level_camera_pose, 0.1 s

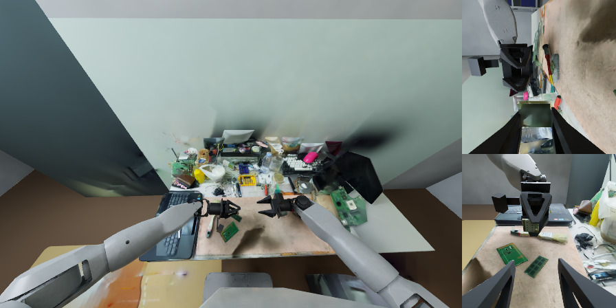R 149 666 260, -99 11 -4, -4 -1 100, 45. L 35 678 252, 98 19 3, -19 98 -3, 30. Base. Camera 801, 0 72 69, 100 0 0
R537667315401511496496499600045 L509670313598519503481598497030 B500500500

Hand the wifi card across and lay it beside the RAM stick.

R543666315402519496496499600046 L509671313596529503471596497018
